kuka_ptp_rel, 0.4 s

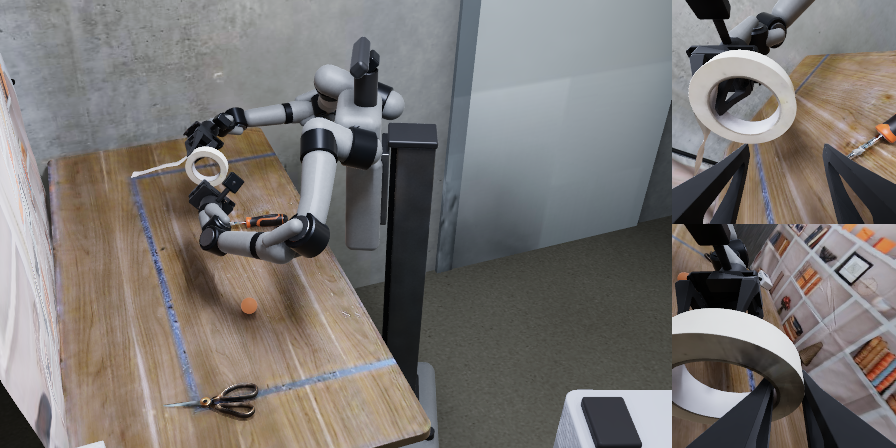R joints -15 50 -19 -114 15 -30 -51, 501 -35 236, 14 98 -15, 72 0 69, 23. L joints -20 64 -39 -113 7 -42 -29, 434 41 174, 13 -98 -14, -72 0 -70, 63. Torso joints 680. Base. Camera -16 1738 1247, 6 -82 -56, -100 -7 0

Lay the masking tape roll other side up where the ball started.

R: PTP_REL {A1 0.05, A2 0.18, A3 0.09, A4 0.44, A5 0.15, A6 -0.71, A7 -0.10}
R: GRIP(0.0)
L: PTP_REL {A1 0.02, A2 0.18, A3 0.04, A4 0.00, A5 0.04, A6 -0.04, A7 -0.04}
L: GRIP(63.5)
